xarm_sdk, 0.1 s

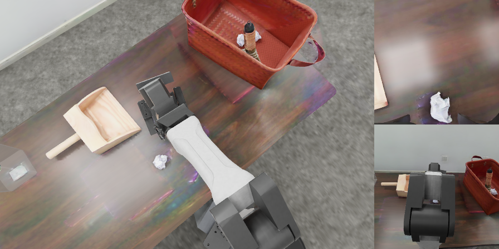R 144 317 45, 27 41 -87, 83 -56 -1, 74. Camera 13 162 757, 21 13 -97, 55 -84 0
arm.set_servo_cartesian([144.1, 316.7, 44.6, -179.5, -29.3, 55.6])
arm.set_gripper_position(844)

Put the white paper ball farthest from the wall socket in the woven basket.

arm.set_servo_cartesian([148.7, 320.6, 24.9, -179.7, -28.2, 55.8])
arm.set_gripper_position(842)
